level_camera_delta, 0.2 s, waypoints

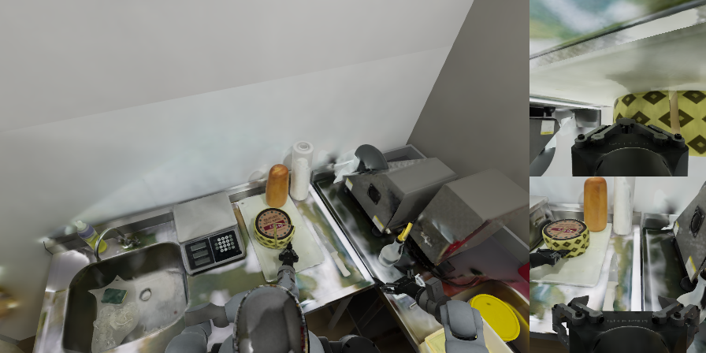R 442 1010 443, -34 57 74, 90 -2 43, 102. L 102 1186 670, 14 31 94, -99 1 14, 0. Camera 1243, -1 72 69, 100 2 0

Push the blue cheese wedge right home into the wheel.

L495498504500499500500
